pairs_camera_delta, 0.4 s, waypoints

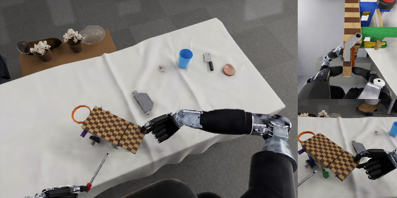R -25 115 665, -91 37 -19, -1 44 90, 15, tips 27 23 142, 16 60 140, 2 26 75, -14 30 76, -32 34 79. L -188 277 590, 97 -20 12, -3 42 91, 13, tips -16 30 139, -5 67 134, 6 33 70, 22 35 69, 39 39 70. Camera 764, 1 -45 -89

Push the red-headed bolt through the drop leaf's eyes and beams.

R: position x=+0 y=+0 z=+0 rotation rx=-0.1 ry=+0.0 rz=+0.0 grip=-15 thumb thumb_x=+0 thumb_y=+0 thumb_z=+0 | L: position x=+14 y=-4 z=+18 rotation rx=-1.8 ry=+0.5 rz=-1.3 grip=-13 thumb thumb_x=+0 thumb_y=+0 thumb_z=+0 ring ring_x=+0 ring_y=+0 ring_z=+0
